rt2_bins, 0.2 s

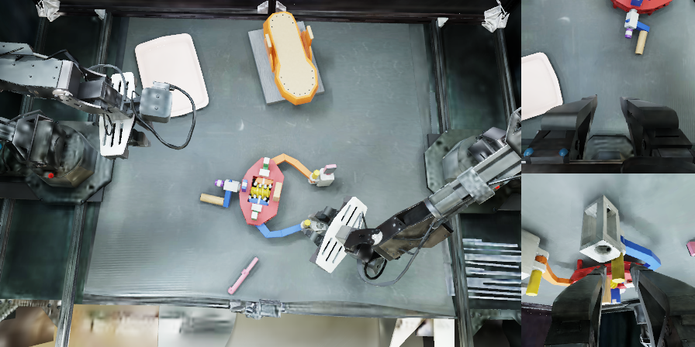R -143 -86 71, 26 43 -86, -85 52 0, 23. L 2 240 199, 0 -32 -95, -100 0 0, 25. Camera -284 22 937, 28 0 -96, 2 -100 1

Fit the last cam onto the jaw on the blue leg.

0 123 120 145 127 131 121 170 128 128 128 128 128 128 163
